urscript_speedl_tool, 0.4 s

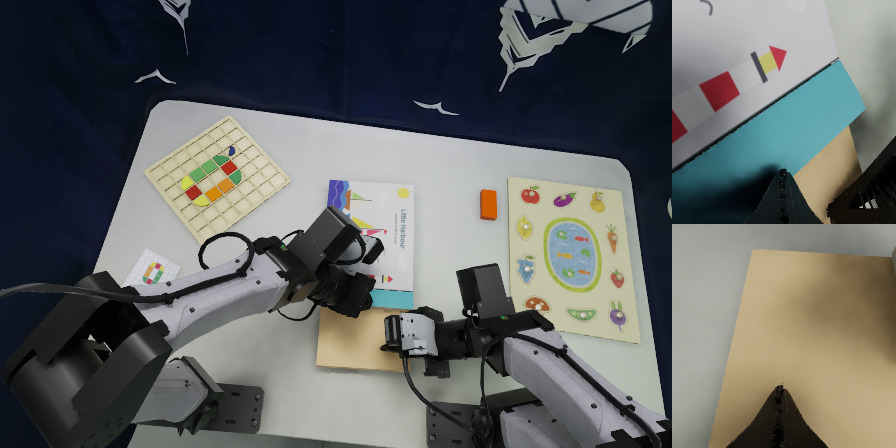R 95 753 115, -79 62 -1, -2 0 100, 0. L 61 736 187, 60 80 -6, 70 -56 -43, 0. Camera 793, 1 91 41, 100 -1 0

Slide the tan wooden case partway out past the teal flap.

speedl(in_tool([0.001, 0.000, 0.001, 0.00, 0.00, 0.00]), a=5) # right
rq_move(255) # right
speedl(in_tool([-0.058, 0.018, 0.011, -0.02, -0.03, -0.01]), a=5) # left
rq_move(255) # left
